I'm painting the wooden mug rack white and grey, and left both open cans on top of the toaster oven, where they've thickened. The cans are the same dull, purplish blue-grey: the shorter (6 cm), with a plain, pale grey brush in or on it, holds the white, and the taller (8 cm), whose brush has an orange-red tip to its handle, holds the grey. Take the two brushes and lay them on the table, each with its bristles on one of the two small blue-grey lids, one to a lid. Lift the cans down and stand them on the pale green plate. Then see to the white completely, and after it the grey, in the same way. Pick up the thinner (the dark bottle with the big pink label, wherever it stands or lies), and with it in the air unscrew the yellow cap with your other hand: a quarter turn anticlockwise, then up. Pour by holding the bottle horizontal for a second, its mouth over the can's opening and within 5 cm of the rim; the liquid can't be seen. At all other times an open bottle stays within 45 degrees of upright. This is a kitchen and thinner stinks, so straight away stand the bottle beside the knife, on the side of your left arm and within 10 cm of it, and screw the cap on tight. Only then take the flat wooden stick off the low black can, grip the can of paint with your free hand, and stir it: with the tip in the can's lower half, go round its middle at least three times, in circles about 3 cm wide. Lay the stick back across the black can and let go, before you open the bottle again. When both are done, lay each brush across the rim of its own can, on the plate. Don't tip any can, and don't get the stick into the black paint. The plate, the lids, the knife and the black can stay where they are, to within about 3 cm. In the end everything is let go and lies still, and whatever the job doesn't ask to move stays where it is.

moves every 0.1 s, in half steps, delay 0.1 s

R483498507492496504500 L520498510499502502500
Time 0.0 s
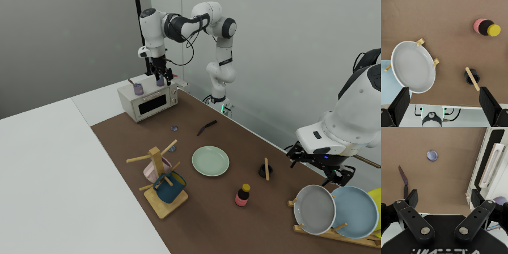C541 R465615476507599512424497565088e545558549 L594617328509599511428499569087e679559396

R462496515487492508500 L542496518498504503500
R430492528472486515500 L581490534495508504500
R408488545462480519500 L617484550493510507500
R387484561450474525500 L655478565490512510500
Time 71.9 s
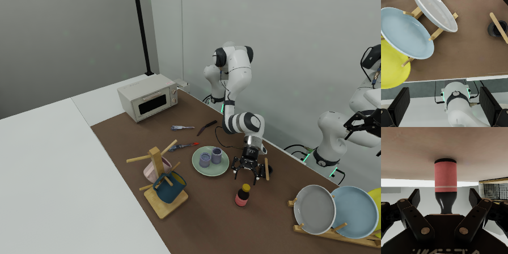C541 R564678356468541415593498465082e562586500 L648610351500600500440500580087e724568439

R502502494
R502504497
R502504497
R502506497
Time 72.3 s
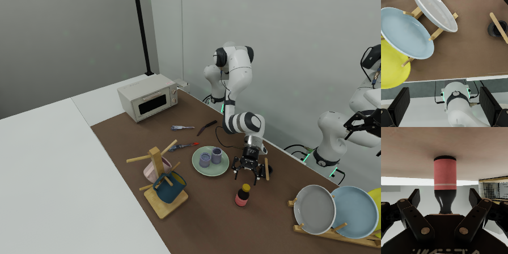C541 R564677356468540414594499465082e563586500 L648610351500600500440500580087e724568439

R501504498
hold
hold
hold
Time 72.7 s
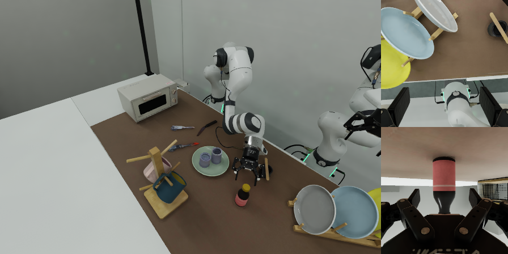C541 R565678355469541414594500466082e563586500 L648610351500600500440500580087e724568439

hold
hold
hold
R494508488
R489514475
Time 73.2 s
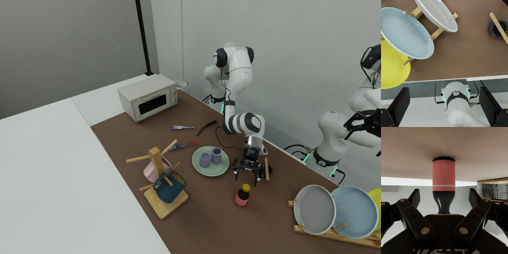C541 R565678355469541414594500466082e563587499 L648610351500600500440500580087e724568439

R483524456
R478532442
R476534438
R477534439
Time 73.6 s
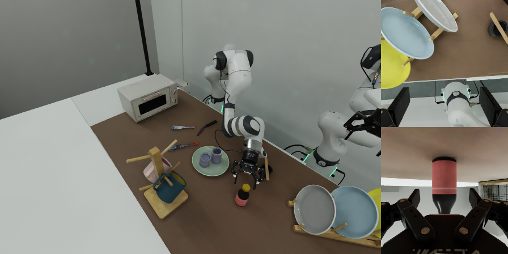C541 R563680351469541415594500466082e562590496 L648610351500600500440500580087e724568439

R483528448
R487520456
R494510471
R497504480
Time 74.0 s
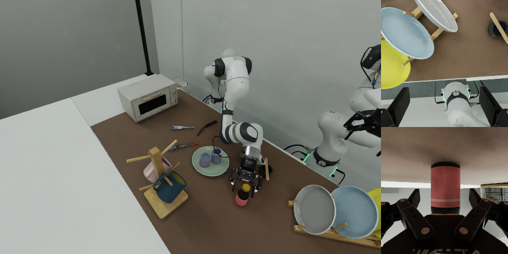C541 R560684344468542415594501466082e561598492 L648610351500600500440500580087e724568439

R498500489
R499500494
hold
hold
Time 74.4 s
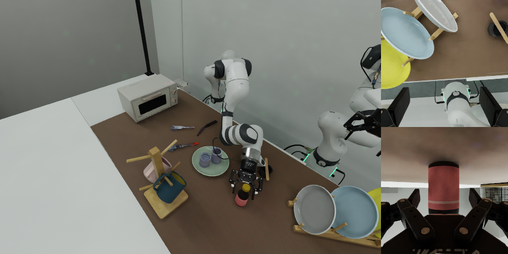C541 R560684342469541414594500466082e561600491 L648610351500600500440500580087e724568439

hold
hold
hold
hold
hold
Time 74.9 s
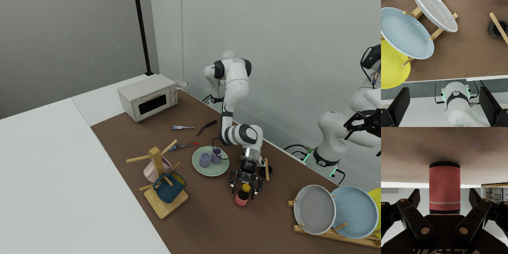C541 R560685342469541415594500465082e561600491 L648610351500600500440500580087e724568439

hold
hold
hold
hold
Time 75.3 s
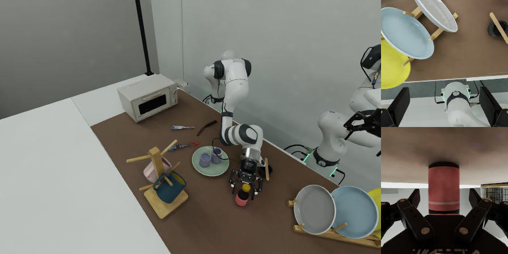C541 R560685342469542415594500466082e561600491 L648610351500600500440500580087e724568439

R499498502499500502460
R499498502499500502460
R499498502499500502460
R499498502499500502460
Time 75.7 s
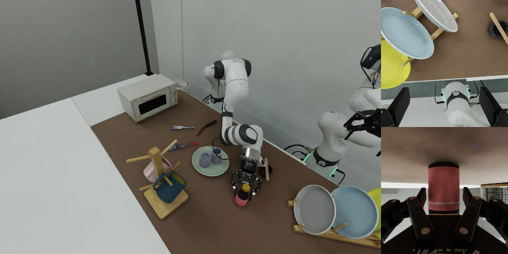C541 R560685342469542415594500466057e561600491 L648610351500600500440500580087e724568439

R499498502499500502460
R499498502499500502460
R499498502499500502460
hold
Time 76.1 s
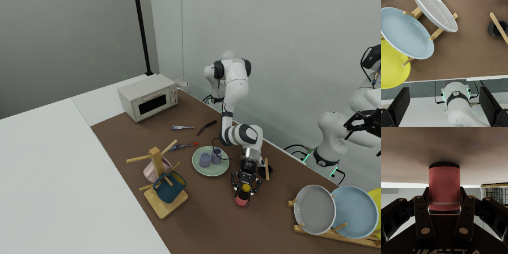C541 R560685342469541415594500466050e561600491 L648610351500600500440500580087e724568439

hold
hold
hold
hold
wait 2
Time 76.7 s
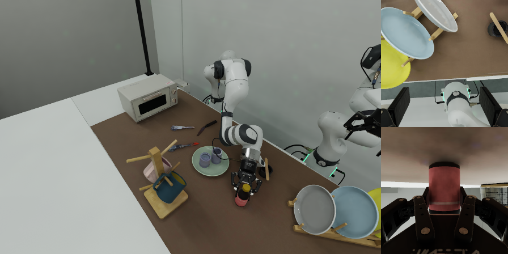C541 R560685342469541414594501466050e561600491 L648610351500600500440500580087e724568439

hold
R502478501
R500456503
R499420519502508480490
R495390534506516465490
R493388561511524441490
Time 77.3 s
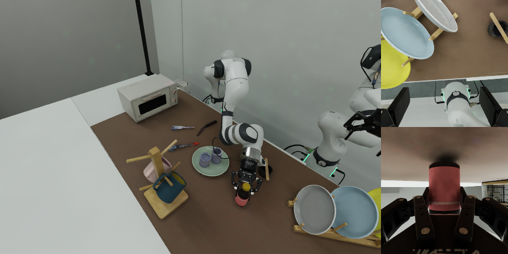C541 R559681342468542415593496463050e560598492 L648610351500600500440500580087e724568439

R489398583514530426490
R486418601517534418490
R486434608518538414490
R491444612518540414490
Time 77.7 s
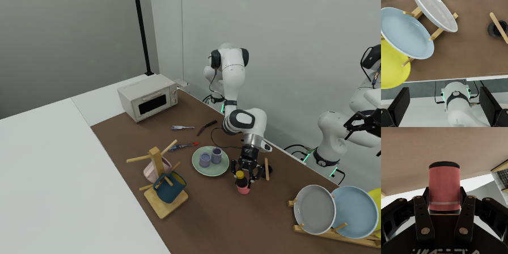C541 R558667349472557423578467447050e556586500 L648610351500600500440500580087e724568439

R494448611518542414490
R495448610518542417490
R494446607517544418490
R490448606517548421490
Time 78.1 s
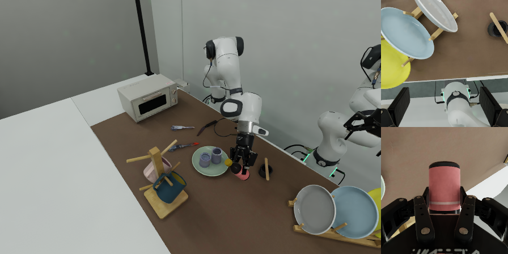C541 R556662362484574435543446428050e549576510 L648610351500600500440500580087e724568439

R486450605521552424490
R484454604524554426490 L484504516500512500500
R483456602524556429490 L471508531500524500500
R483460599528558434490 L443516558500546500500
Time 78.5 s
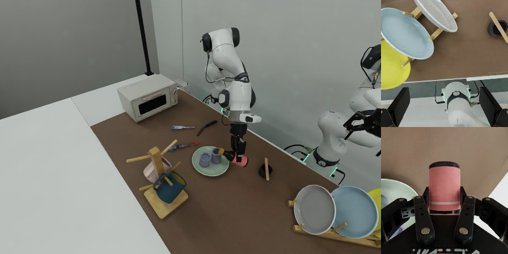C541 R555657376501585447498447415050e545569521 L647610352500600500442500582087e724568438

R481464595531560436490 L423522580499562502500
R480466592534562439490 L400528601500576503500
R481468588536566440490 L388532614499586504500
R481470585539570442490 L383534621502592504500
